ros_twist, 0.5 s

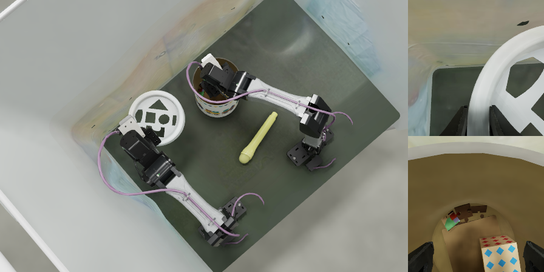R 431 -79 175, 48 -3 -88, -1 -100 3, 69. L 423 258 333, 67 -1 -74, -2 -100 0, 16. Camera 182 172 1480, 8 -7 -99, -64 -77 0

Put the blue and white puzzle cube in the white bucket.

right_twist: {linear: {x: -0.001, y: 0.001, z: 0.010}, angular: {x: 0.00, y: 0.00, z: 0.00}}
right_gripper: {position: 0.070}
left_twist: {linear: {x: 0.000, y: 0.000, z: 0.000}, angular: {x: 0.00, y: 0.00, z: 0.00}}
left_gripper: {position: 0.000}
